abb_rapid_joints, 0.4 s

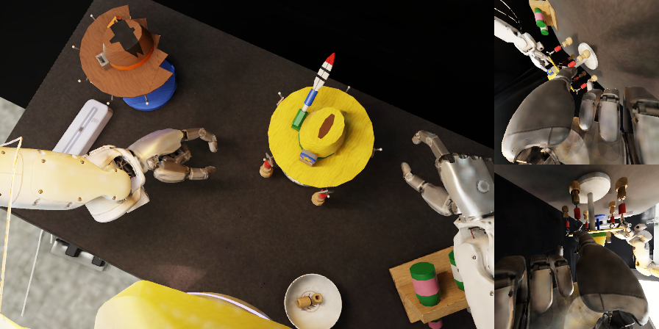R joints 73 -53 -5 78 -90 -28 16, 555 -149 182, 30 67 -68, -88 -8 -47, 38, tips -45 -70 196, -43 -119 200, -22 -78 100, -2 -81 93, 16 -87 81. L joints 109 -62 -66 113 -29 -41 11, 390 189 122, 19 -81 -56, 85 42 -32, 37, tips -46 72 192, -44 122 197, -20 79 100, 0 81 94, 18 85 83. Camera 246 37 955, 20 10 -98, 45 -90 0
T_ROB_R: MoveAbsJ [73.4,-53.4,-4.9,78.0,-90.1,-27.9,15.9], vmax, fine, tool0;
T_ROB_R: g_MoveTo 38.2;
T_ROB_R: Set_thumb [-45.3,-70.2,196.4];
T_ROB_R: Set_index [-42.8,-119.0,199.9];
T_ROB_R: Set_middle [-21.7,-78.0,99.6];
T_ROB_R: Set_ring [-1.6,-80.8,92.9];
T_ROB_R: Set_little [16.2,-87.5,81.2];
T_ROB_L: MoveAbsJ [108.6,-62.3,-65.6,113.2,-29.0,-40.7,11.3], vmax, fine, tool0;
T_ROB_L: g_MoveTo 37.3;
T_ROB_L: Set_thumb [-46.1,72.3,191.8];
T_ROB_L: Set_index [-43.6,122.1,197.4];
T_ROB_L: Set_middle [-19.6,78.7,100.3];
T_ROB_L: Set_ring [0.0,80.6,93.7];
T_ROB_L: Set_little [18.3,85.1,82.7];

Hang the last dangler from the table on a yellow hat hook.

T_ROB_R: g_MoveTo 37.8;
T_ROB_R: Set_thumb [-45.6,-70.0,196.5];
T_ROB_R: Set_index [-43.1,-119.6,200.0];
T_ROB_R: Set_middle [-21.8,-78.1,99.5];
T_ROB_R: Set_ring [-1.6,-80.8,93.0];
T_ROB_L: MoveAbsJ [108.7,-62.7,-65.8,113.0,-29.1,-40.4,11.5], vmax, fine, tool0;
T_ROB_L: g_MoveTo 39.1;
T_ROB_L: Set_thumb [-46.0,72.5,191.8];
T_ROB_L: Set_index [-43.6,121.8,197.3];
